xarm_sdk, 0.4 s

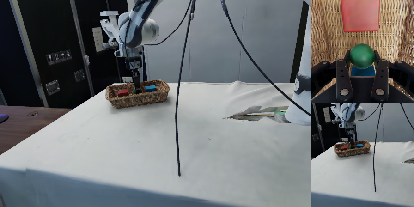R 648 -197 47, -1 0 -100, 45 -89 0, 44. Camera 273 653 350, 30 -88 -38, -95 -29 -9
arm.set_servo_cartesian([647.9, -196.5, 47.5, 180.0, 0.4, 26.5])
arm.set_gripper_position(424)

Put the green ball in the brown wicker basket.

arm.set_servo_cartesian([648.4, -196.0, 37.2, 180.1, 0.1, 26.6])
arm.set_gripper_position(39)
